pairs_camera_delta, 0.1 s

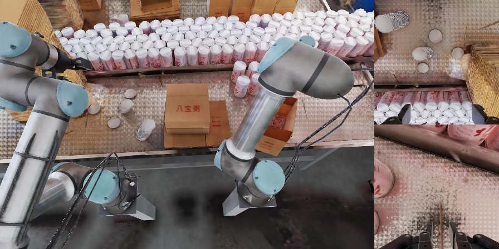R 507 -245 1236, -2 35 94, 94 -32 14, 28. L -400 -197 788, -2 -3 100, -100 5 -2, 88. Camera 1020, -2 -47 -88

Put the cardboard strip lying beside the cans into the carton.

R: position x=+1 y=+0 z=+6 grip=-8 | L: grip=+1
